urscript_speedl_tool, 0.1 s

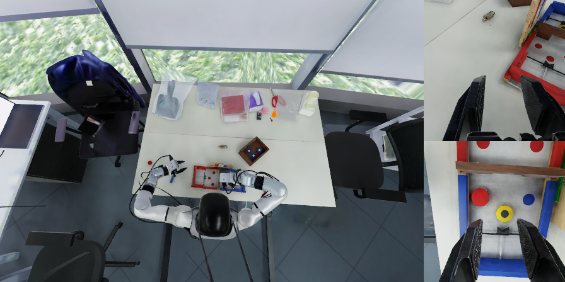R 116 1050 117, -28 96 0, 3 0 100, 35. L -148 1028 202, 80 46 37, 43 -2 -90, 37. Camera 1122, 1 95 32, 100 -1 0

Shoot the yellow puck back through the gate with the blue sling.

speedl(in_tool([-0.019, 0.007, 0.027, 0.01, -0.02, 0.04]), a=5) # right
rq_move(146) # right
speedl(in_tool([0.000, 0.000, 0.000, 0.00, 0.00, 0.00]), a=5) # left
rq_move(144) # left
